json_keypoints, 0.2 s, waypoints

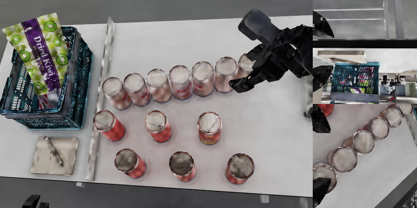R 529 -310 151, 29 44 -85, 84 -54 0, 84. L 183 289 32, 95 -4 -31, 31 -2 95, 54. Camera 145 -206 866, 38 16 -91, 3 -99 -16
{"right": {"points": [494.2, -362.2, 253.0, 485.2, -281.7, 150.4, 572.2, -338.0, 150.9]}, "left": {"points": [69.3, 293.8, 69.0, 194.8, 288.4, 67.5, 172.2, 289.8, -2.9]}}

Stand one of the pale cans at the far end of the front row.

{"right": {"points": [500.1, -385.2, 244.8, 493.4, -303.3, 142.8, 579.3, -363.3, 142.8]}, "left": {"points": [69.0, 293.9, 68.6, 194.6, 288.4, 67.8, 171.9, 289.8, -3.5]}}
